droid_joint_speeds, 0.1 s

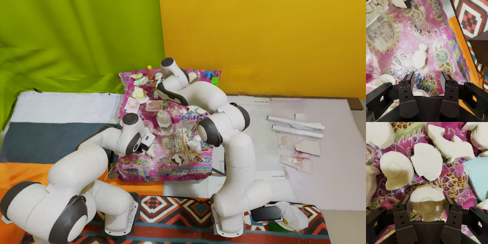R joints 17 39 13 -82 -19 122 28, 665 5 156, 11 -11 -99, -59 -81 3, 52. L joints -18 -30 -6 -169 -4 139 53, 292 181 158, 0 0 -100, -89 46 0, 44. Camera -130 -44 1231, 48 0 -88, 1 -100 0

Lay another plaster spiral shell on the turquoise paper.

[-0.16, -0.33, 0.03, -0.34, 0.02, -0.03, -0.38, 0.86, 0.00, 0.00, 0.00, 0.00, 0.00, 0.00, 0.00, 0.49]
